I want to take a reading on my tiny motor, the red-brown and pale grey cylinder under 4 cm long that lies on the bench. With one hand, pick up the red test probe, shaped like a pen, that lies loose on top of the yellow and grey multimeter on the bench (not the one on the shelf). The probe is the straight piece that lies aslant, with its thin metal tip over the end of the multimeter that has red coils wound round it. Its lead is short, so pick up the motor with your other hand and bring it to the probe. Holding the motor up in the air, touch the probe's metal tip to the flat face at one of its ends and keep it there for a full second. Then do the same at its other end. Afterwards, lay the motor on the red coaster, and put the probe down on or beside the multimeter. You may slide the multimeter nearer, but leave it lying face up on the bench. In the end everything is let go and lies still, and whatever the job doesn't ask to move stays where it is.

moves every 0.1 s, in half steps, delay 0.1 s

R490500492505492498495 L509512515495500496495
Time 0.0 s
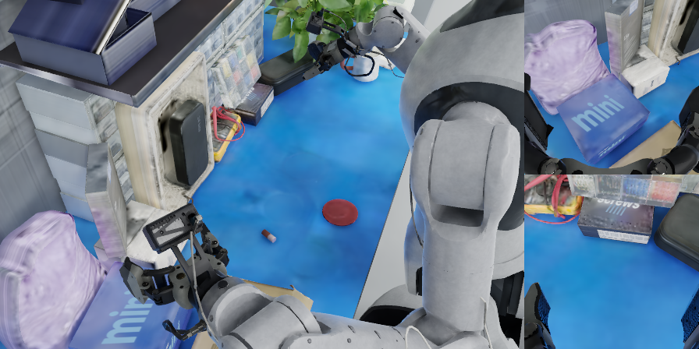C544 R526698557419557515520503598121e630690498 L461655370436523573576504565121e566681341

R481502483510484496495 L517526531489500489495
R465502475518474492487 L532542552483500484487e542486478
R457504469526468489489 L540552566478498480489e549482471
R448504463529462488482 L550566577473500476482
R445504460529458488487 L552568584474502474487
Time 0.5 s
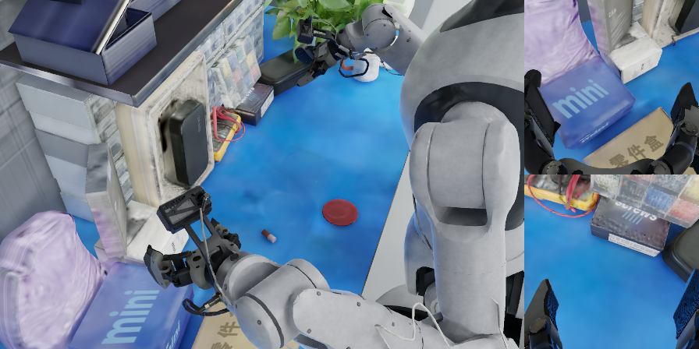C544 R519699551421560507499488599105e629689505 L467664380438541567574503567105e572679338

R444504462531458487481 L553568587474502474482e510480472
R444506464531460487487 L553566587474502474488e493472454
R442508463531460489482e468464571 L556570584472502473481
R441508465531458489488e466456577 L555572586472502473487
R448514470534458486481 L552566589473504476481e417480470
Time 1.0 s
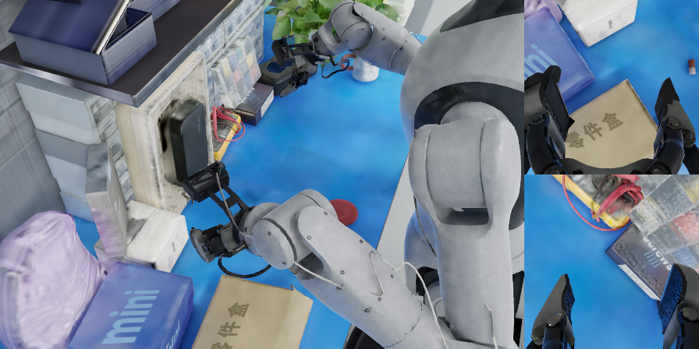C544 R505701540427568495461465585077e620683518 L479683399450570551573501569076e569675333

R443512470534458486487 L550566588475504477487e394476473
R439512468531458487481e434456549 L551572580471504475481
R437512469529460488487e433448548 L549572581472502473487
R443518481533460488481 L545570584474502474482e325432510
R440518477531458487487 L540576571471504477488
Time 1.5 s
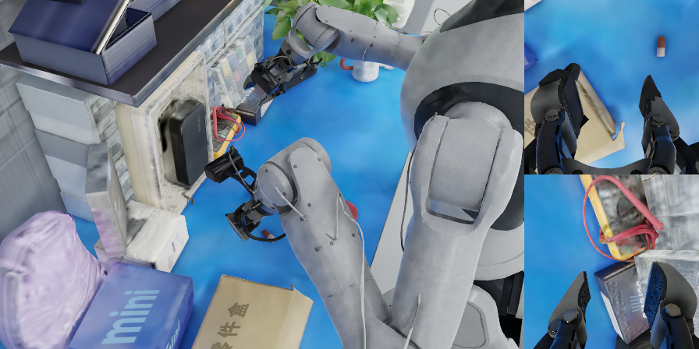C544 R491706531439579490429451551048e605672530 L493701421470590533571498570048e542671334

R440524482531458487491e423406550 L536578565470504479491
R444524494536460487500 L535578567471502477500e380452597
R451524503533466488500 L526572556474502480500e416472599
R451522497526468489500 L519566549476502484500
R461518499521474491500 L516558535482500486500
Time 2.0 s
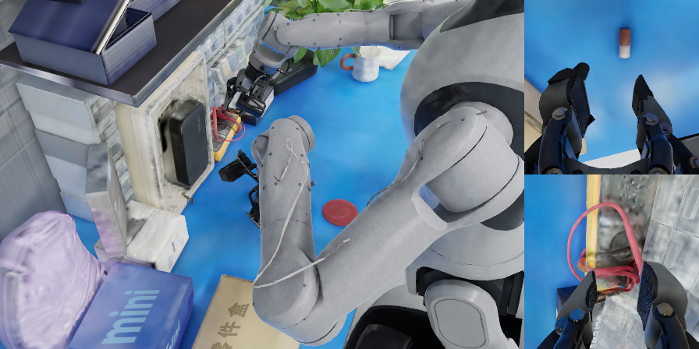C544 R477714526452587492413452510037e587655537 L502721436491599509572500570037e512659350

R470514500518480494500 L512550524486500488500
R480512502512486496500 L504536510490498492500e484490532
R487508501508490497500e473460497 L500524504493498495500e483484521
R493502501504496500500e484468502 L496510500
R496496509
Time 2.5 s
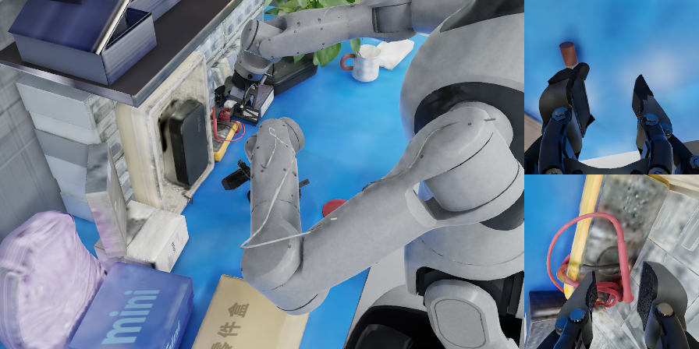C544 R472717526456590495411456492037e577646535 L505731440500600500571500570037e508659362

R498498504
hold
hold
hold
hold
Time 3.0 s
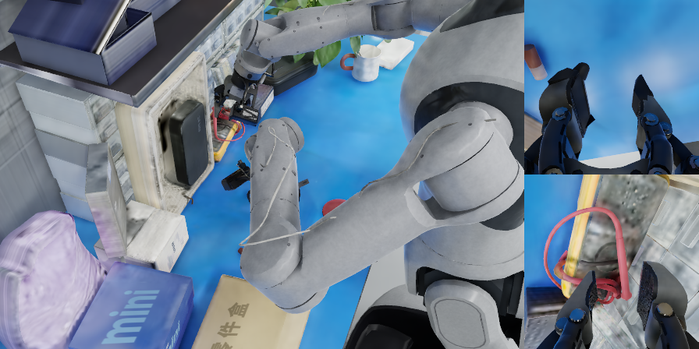C544 R471717526456590496411456491037e576644535 L505731440500600499571501570037e508658362

R495504507 L481500483
R489508511 L464500468
R484514513501500498491 L445502451
R480518511500500500491e471482481 L441506445500496500500e489464459
R482518508500500500493e474482485 L446512452e488464467
R488516508 L452514459
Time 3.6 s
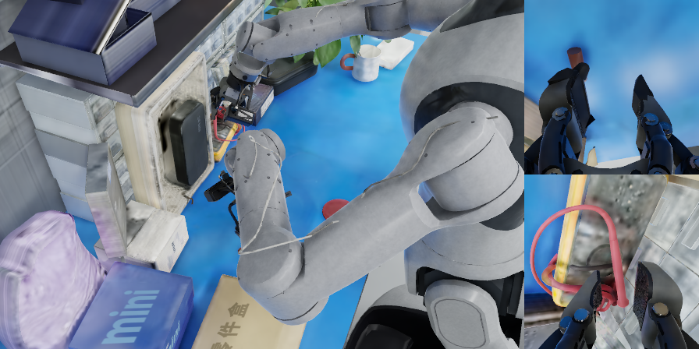C544 R468720529456590495411456492029e572643533 L494732432500600500570500571037e507654355

R491510501 L476518475
R496508500 L488518486
R498506499 L498512495e496492500
L502506496e493490501
L497500497
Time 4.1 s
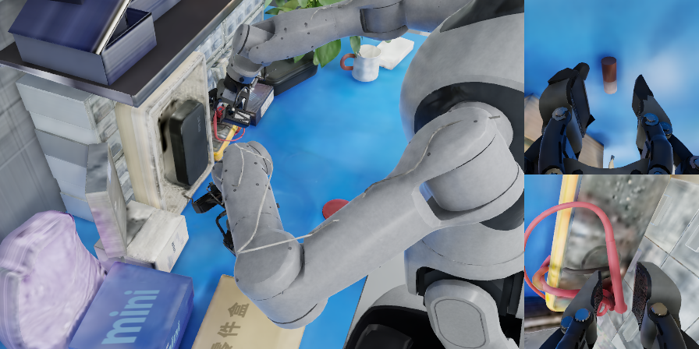C544 R466722529456590496411456492027e570642530 L489735427500600500570500571037e506652353

hold
hold
hold
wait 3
R501504498504496500500 L501504498500498500491
R499508497506490500500 L499510497500498500491
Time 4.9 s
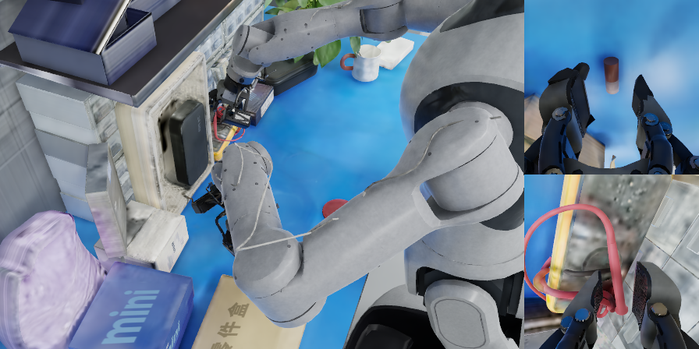C544 R466723529456590496411456491027e569642530 L489735427499600500570501571035e505651353

R499506493504490502500 L500512496500498500494
R497504497506490500500 L503512497
R495506496506486500500 L504512500e491490505
R495504496504492502500 L503510499e491486507
R498500499e493486497 L496506498
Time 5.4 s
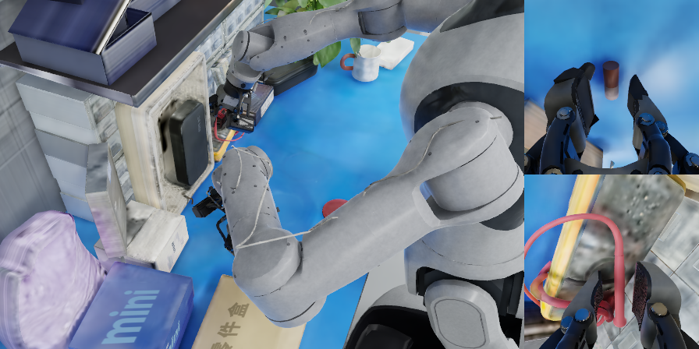C544 R466725528456590496412457480027e568642529 L490738427500600500569500572028e505651353

Re492484499 L496504498
R498496504 L500504500
R496496500 L501504503
R496496498 L502506501
L504506502
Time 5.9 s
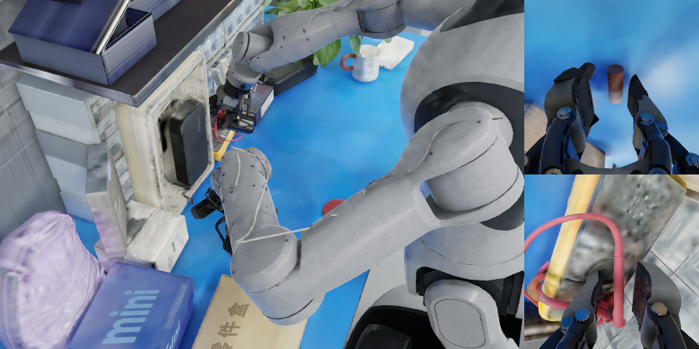C544 R466725528456590496412456480027e567640529 L489738427499600500569501572028e505650354

L504508500e493492506
L504508502e493490506
L500500500
hold
hold
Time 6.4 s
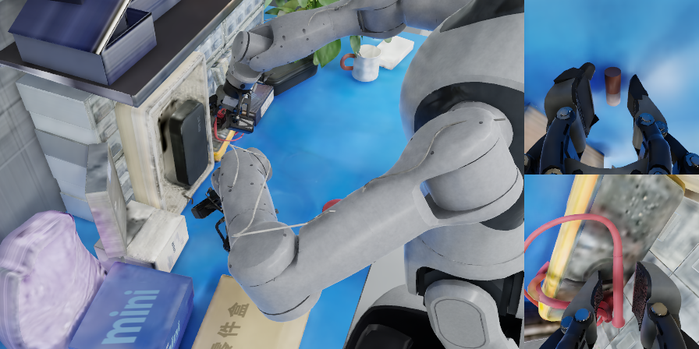C544 R466725528456590496412456480027e567640529 L489739427499600500569500572027e504649354

hold
hold
R500500500500500500473 L500500500500500500473
R500500500500500500473 L500500500500500500473
R500500500500500500486 L500500500502500501486
R502502501500500500492 L500500500502500501488
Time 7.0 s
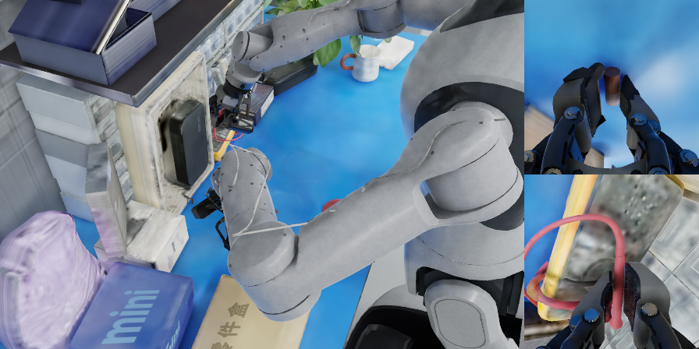C544 R466725528456590496412456480009e567640529 L489739427499600500569501572013e504649354

R500502500500500500492 L502500501500500500488
R500500500500500500492 L502500501500500500488
R506490496498502499492 L505484504505498498490
R515480491 L506468507510496496490
R524470484492510499492 L512450522518494494490
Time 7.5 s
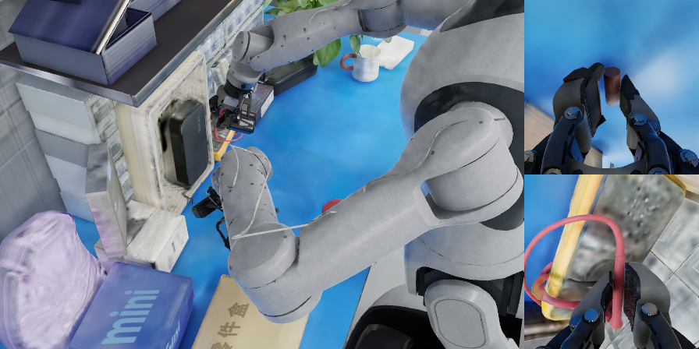C544 R467724527457590496412457481009e569640530 L489737427500600502569498573013e504648353

R534466481484518496492 L521442537522492494490
R543470481478526491492e534490533 L530444558525492491490
R548476483474532489492e535490532 L534452570526492489490
R546478493474534489492 L535460577528492490490
R545480497472536489492 L538464581528492490490
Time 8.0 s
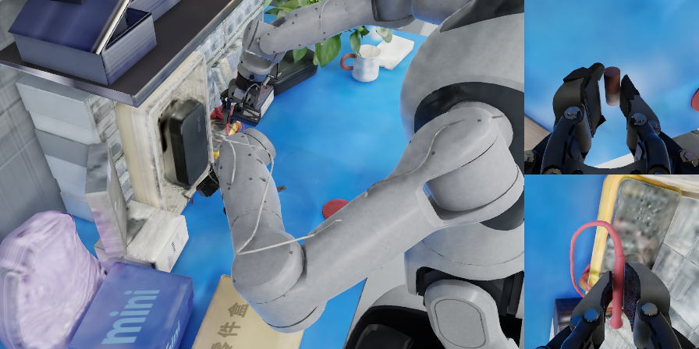C544 R477718522462592490408463508009e576638538 L496724440507597523562478575013e505649350

R542484502470538488492 L539472583528490490490
R538486507468540489492 L538476585528490490490e521548522
R530486517468542489492e526486520 L538480585526492489490e526552526
R526486520469540487492e521484517 L538480587526490489490
R522486526471540486492 L535484588526490489490
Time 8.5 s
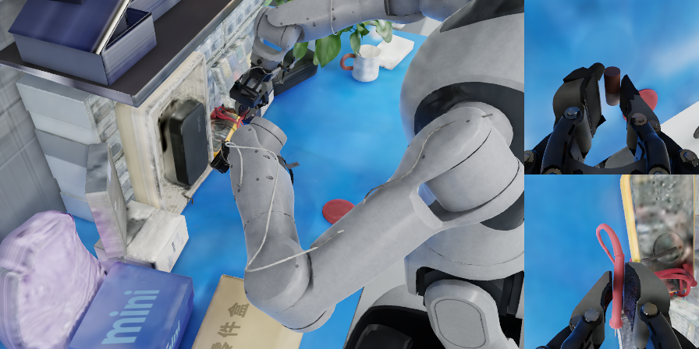C544 R487714522467591475415482549009e584638543 L505717462512588547553455572013e510658354

R515488526470542488492 L536488586526490489490
R510490522469542487492 L533490587529490488490
R509494519469542485492 L533492587529492488490
R506494516469542487492 L529494586526490489490
R505496513469542487492 L529494588524490488490
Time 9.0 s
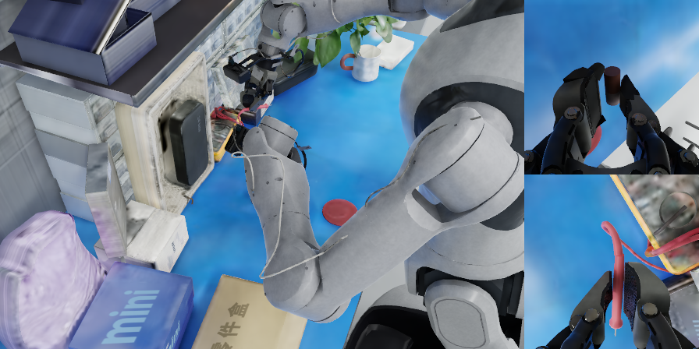C544 R490711526467586462439511578009e588638545 L512714485514572568543433561013e517669364

R504498510469542485492 L528496589527492487490e551544556
R501500507469542487492 L525498591527490487490e554542557
R500500504469542487492 L520504588525488487490
R502502505468542484492 L516504591526490489490
R501500503470538488492 L509506582522492490490
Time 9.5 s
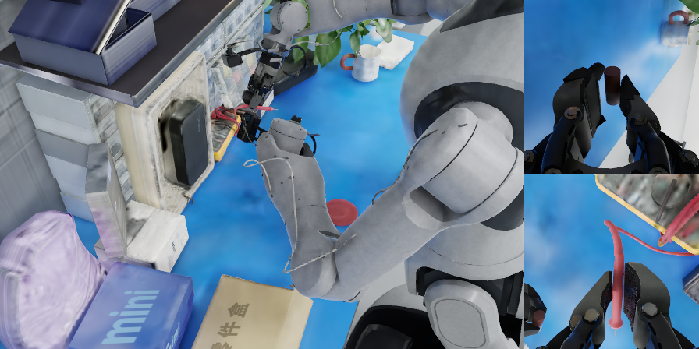C544 R491711527461578452475541588009e591641545 L518712509513551585531417546013e528678377

R500502504474534489492e520524500 L505508571519492491490
R501500503480526492492e516522498 L496506557516492494490
R500500500483520495492 L494508545511494494490
R500500500489514495492 L490506530509496495490
R500500500493510497492 L490502520505498498490
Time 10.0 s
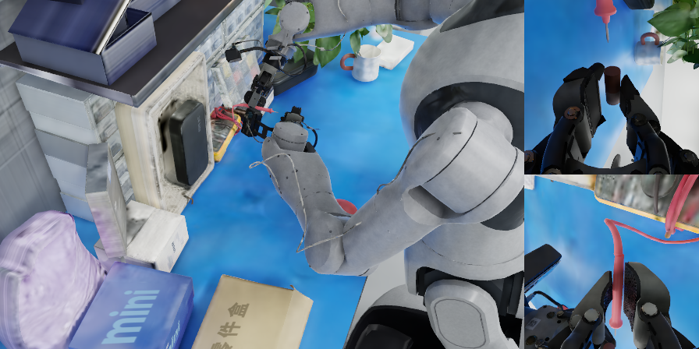C544 R491711528454572448501559581009e594645546 L519714524511537592523409534013e534680390

L492500510
L496496505
L497496503
L497498501
L497498501
L497498501
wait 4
L496498498
L492498494
L489498491
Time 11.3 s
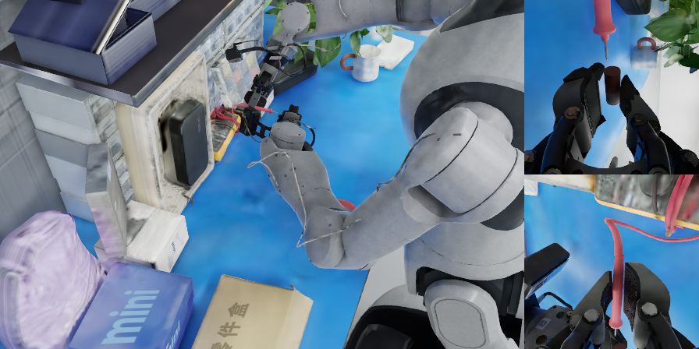C544 R491711528453571448504561579009e594645546 L517714526510535593522408533013e534679392

L487498495
L488496497
L488498497
L490500498
L489500500
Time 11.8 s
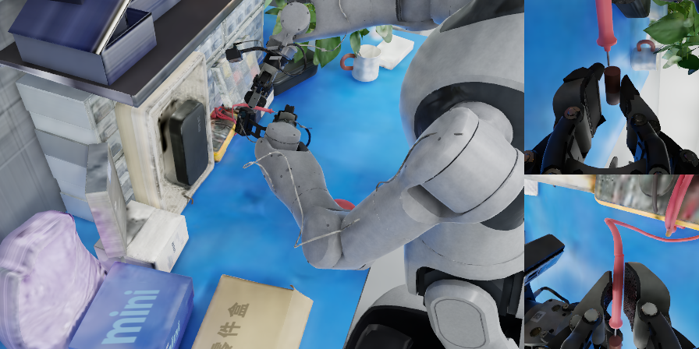C544 R491711528453571448504561579009e594645546 L515713525510535593522408532013e533679392

L491500501
L493500501
L491500501
L500500500
hold
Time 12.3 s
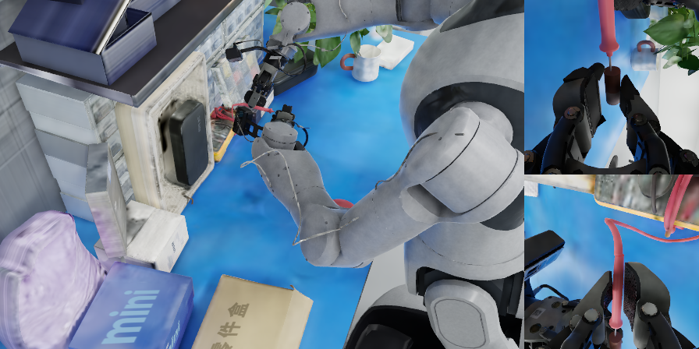C544 R490710528453571448504561579009e594645546 L514713525511535593522408532013e532678392

hold
hold
hold
L498500499
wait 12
L512502498
L524504495
L535506495503508514490
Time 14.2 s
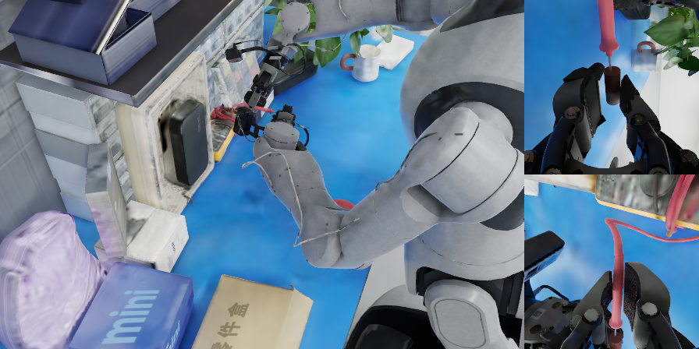C544 R491711528454571447504561579009e594645546 L514713525510535593523408533013e532678391

L539508495504514528490
R497498503 L529508497506526559490
L520504498510536586490
L510504498510540602490
L509504499511542609490
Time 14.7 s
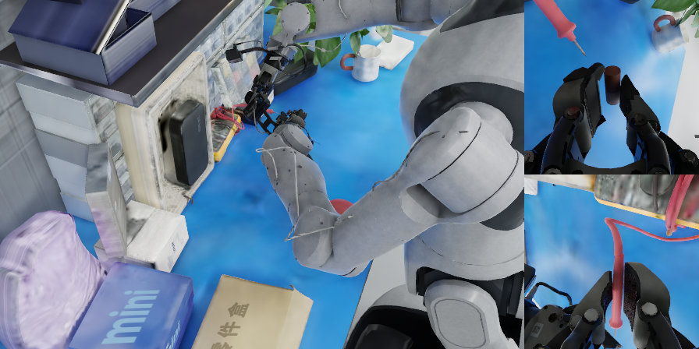C544 R491711528454571448504561579009e594645546 L519714524510534593571431518013e528676389

L509502499510544610490e464474503
L509504499510544610490e468474504
L506504500511542609490
L507506499510542610490
L505504498510542610490
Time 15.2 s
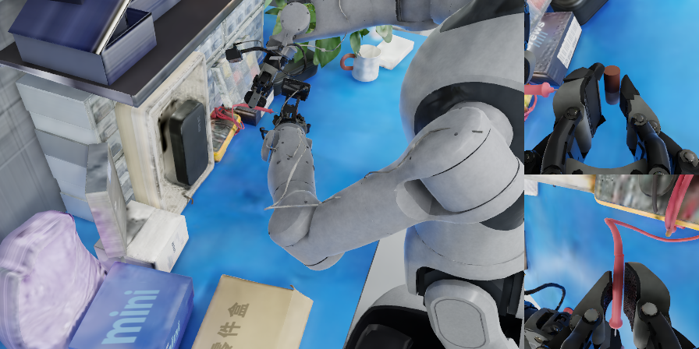C544 R491711528453571448504561579009e594645546 L519714524510534594594527480013e517668390

L508504497510544610490
L507504499511542609490
L505506498510540606490e479466515
L503504499507536592490e485472515
L499500502507530577490
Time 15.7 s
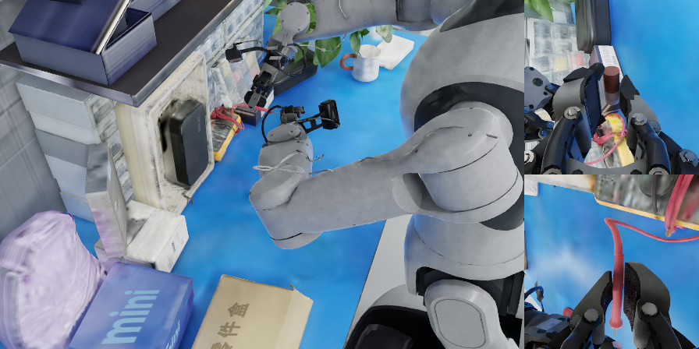C544 R490711528453571448504561579009e594645546 L519714524511534593517592464013e509658393

L494500504506522554490
L493502501504514538490
L494504500500506520490
hold
L504502502
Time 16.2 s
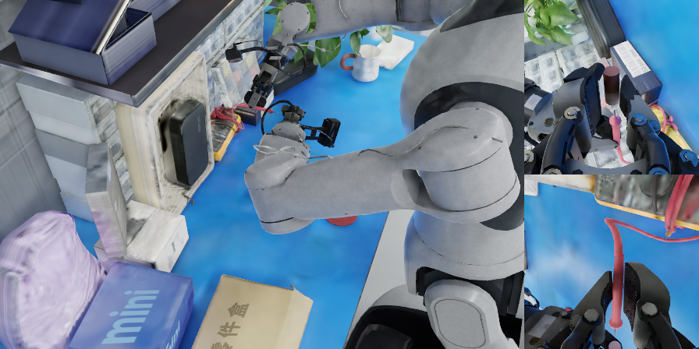C544 R490711528453571448504561579009e594645546 L517714524511535593478592468013e507653396

L502502501
L502502501
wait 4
L496502500
L490502498
L490500498
L489498500
L487498501
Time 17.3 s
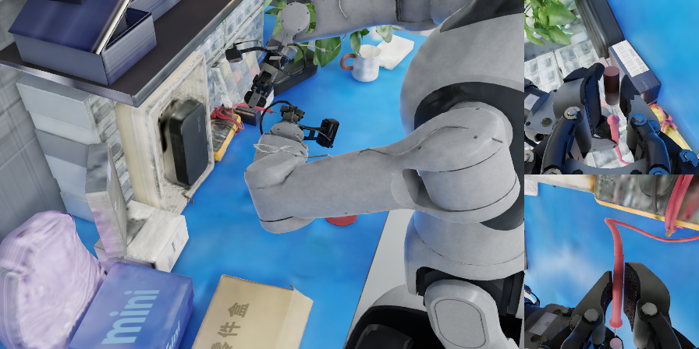C544 R490711528453571448504561579009e594645546 L516714524511535593477592468013e507653396

L486498503
L490496502
L492496503
L493496501
L492496503
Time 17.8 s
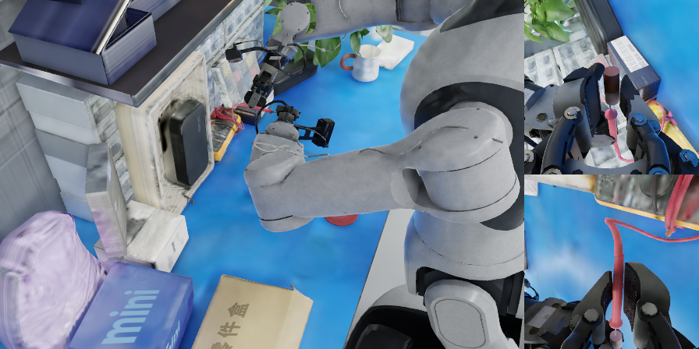C544 R490711528453571448504561579009e594645546 L513714524511536593477592468013e507652396

L492496503
L492496503
L490494502
L500500500
hold
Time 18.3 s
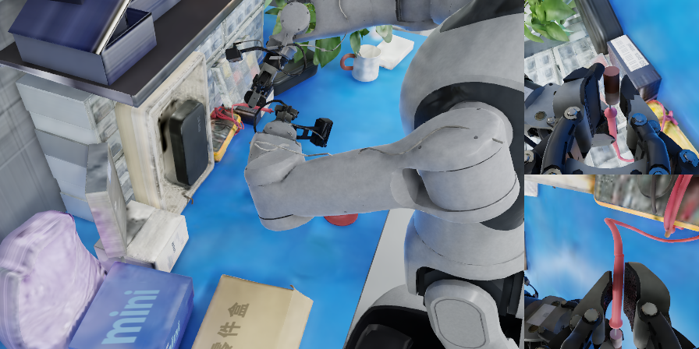C544 R490710528453571448504561579009e594645546 L513714525512536593477592468013e507652397

hold
hold
hold
L498500499
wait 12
L509502499
L519502497
R502500501507492503492 L529504493494500498490
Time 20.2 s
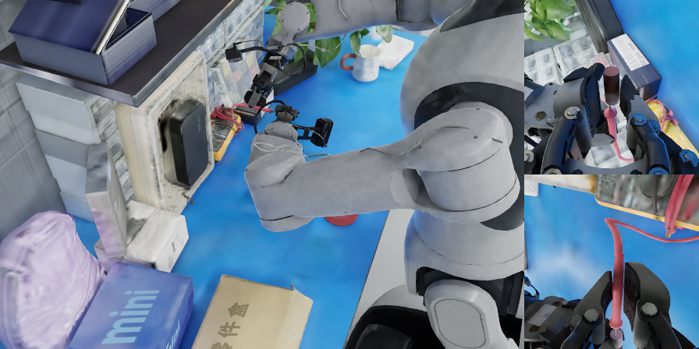C544 R490710528453571448504561579009e594645546 L513714525511535593477592468013e507652396

R501500503513484505492 L537506489488498497490
R497496503520474510492 L545504480483494495490
R494496504525468513492 L551500471479492493490
R496496505529464514492 L554496459474492494490
R496494505531460515492 L554494453474490494490
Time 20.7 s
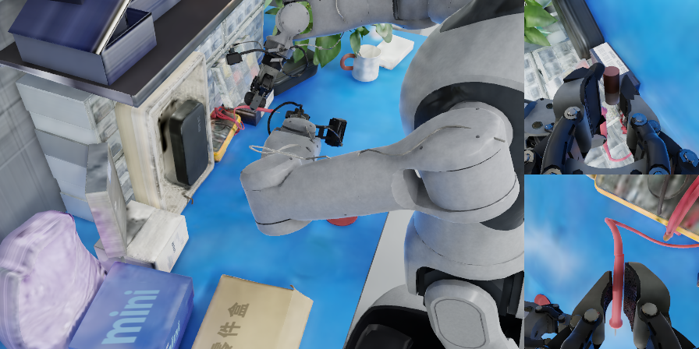C544 R491712527460576450481547586009e592644545 L521717519505549587483586452013e505651393

R494494504532460516492 L551492450475490492490
R492494503532460516492 L548494446475490492490
R493494497531460515492 L543494444474488494490
R491496496531460515492 L543496444475488492490e505518483
R489498491532458516492e490500494 L543498442473490491490e509522484
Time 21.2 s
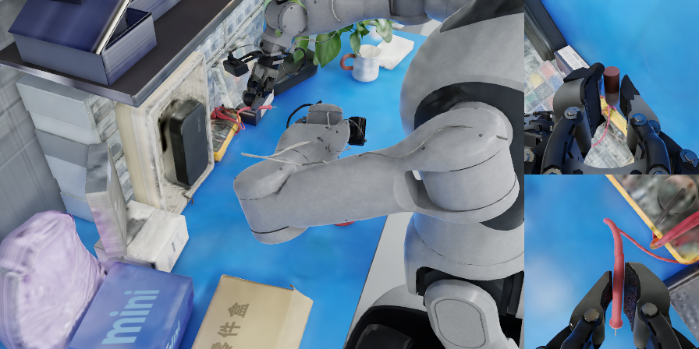C544 R491712528467585459445517582009e588641545 L529717504498569572495572431013e503651388

R488498488531458515492e492502494 L542500441473488491490
R482498480528460516492 L539498443475488492490
R482502482530460517492 L540502441473490491490
R478502480531458515492 L535506441473488491490
R473504482531458515492 L535506441475488492490e495490511
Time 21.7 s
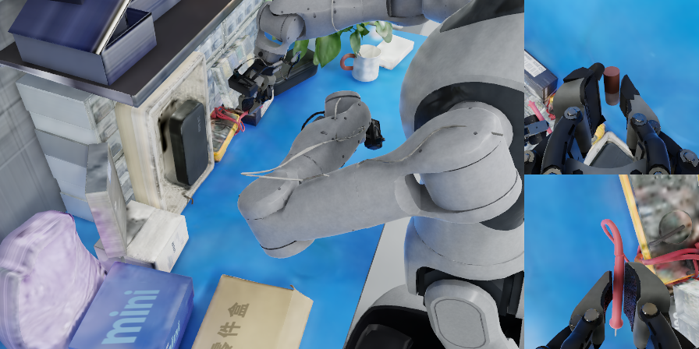C544 R489714525468591473417487555009e586640543 L536718488494586551509551415013e505655386

R465504481529458514492 L537510442475490492490e491480516
R463508485529458514492 L527510440472492495490
R456508492529460514492e462476482 L526518442473490493490
R452508500529462514492e456466480 L527522444474488494490
R449506513531464513492 L527532446473488493490e496478526
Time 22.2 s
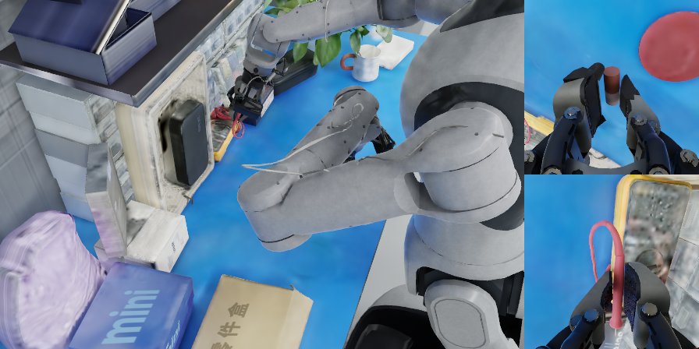C544 R480717522464592485407466514009e578639539 L542722472495596528524528407013e505654388

R447508517530464512492 L525540450473490493490e493472534
R452512517523470512492 L509542463475492498490
R459514520518476510492 L510544470476490496490
R470516520513484505492 L510538482481492494490
R474514520511490505492e472492473 L508534490486494496490e503482536
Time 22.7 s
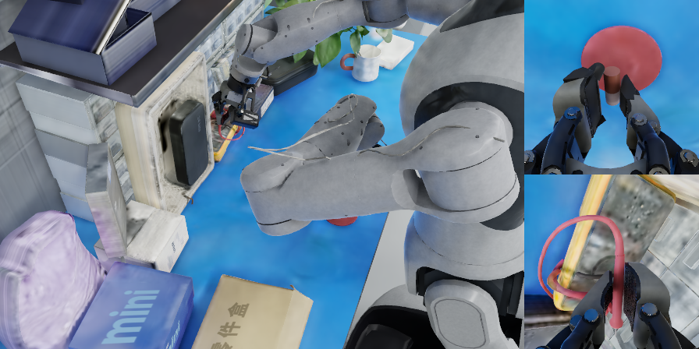C544 R469721525459591493411458481009e569636533 L545732462499600505535505406013e505651394

R482510512507494503492e480492481 L508524497492498499490e497472533
R489506511 L501514498
R491500507 L503506499
R496500505 L504502500
L504500500
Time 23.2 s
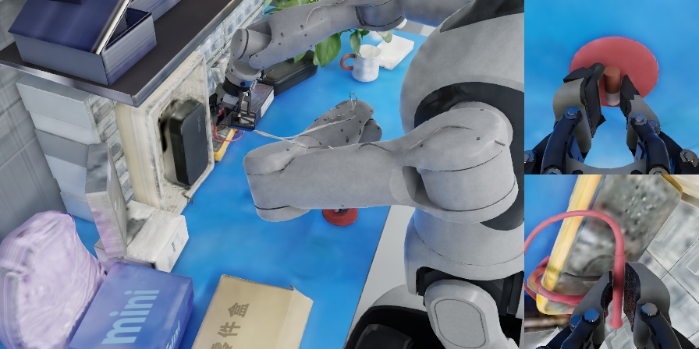C544 R466724527458590496413458476009e566635529 L546736461499600500537500407013e506649399

L504500500
R497498503
R497498503
hold
hold
hold
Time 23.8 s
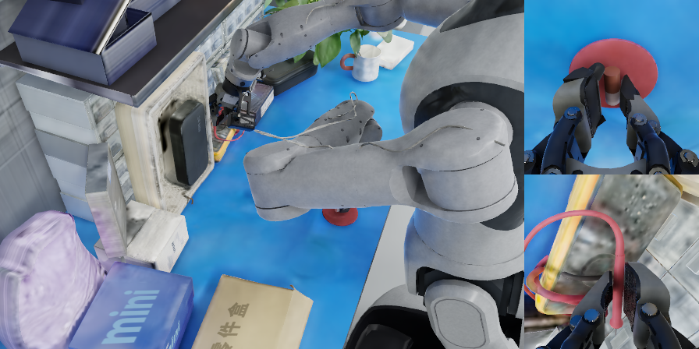C544 R466724528457590496413458475009e565635528 L546736461500600500536500407013e506649399

R500504500 L502506501
R500510500 L500512500
R500508500500500500517 L501510498500500500518
R502504501500500500517 L501504498500498500518e494482508
R504494500500500500513 L501496498501498498515e491474511
R506488500 L496486498
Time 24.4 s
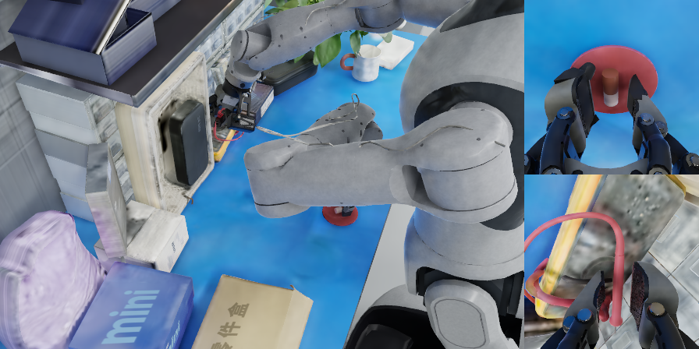C544 R466725528457590496413458475024e566635529 L547738461500600500537500407028e506648400

R515466500 L496466498
R523448501 L497446501
R544438494 L496432505
R559438488 L497428503e482436512
R539460490e537464535 L497456503e488450512
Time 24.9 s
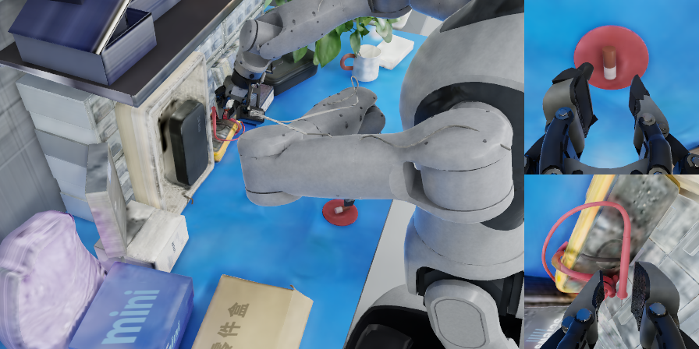C544 R474716527458591496413458475025e572630536 L547726461501600500537499407030e503641400

R510482498e509476510 L492484503
R500494504
hold
hold
hold
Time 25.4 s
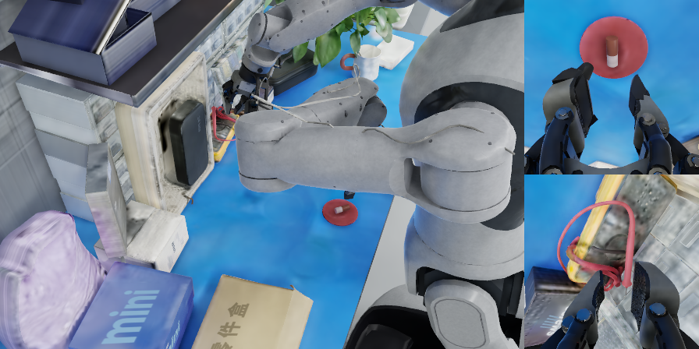C544 R477713526457590496413458476025e576626540 L547722461500600500536500407030e501635402

hold
hold
hold
hold
hold
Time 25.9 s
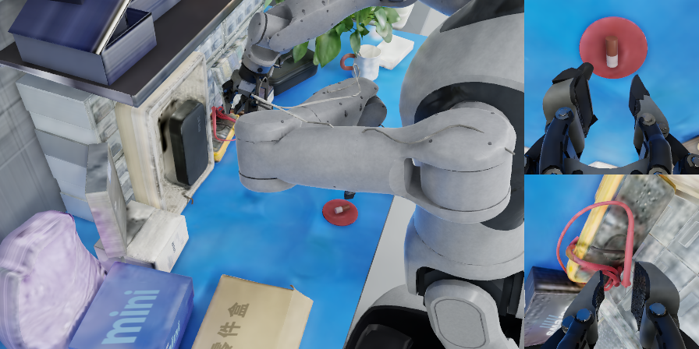C544 R477712526457590496413458476025e576626540 L547722461500600500537500407030e501635402

hold
hold
hold
hold
hold
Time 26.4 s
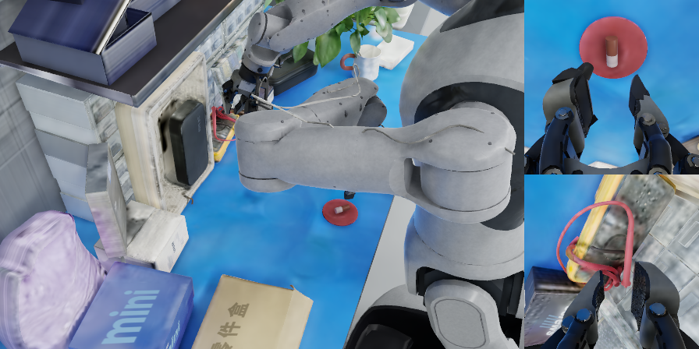C544 R477712526457590496413458476025e576626540 L547722461500600500537500407030e501635402

done
